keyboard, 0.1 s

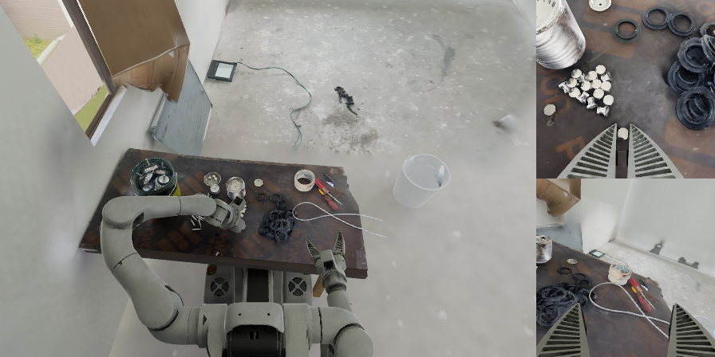R 237 1177 517, -2 36 93, 94 -30 14, 119. L -98 1331 634, 17 94 30, 87 0 -49, 14. Camera 1354, 2 83 55, 100 -2 0

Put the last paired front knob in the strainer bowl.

L> r2 s1 x4
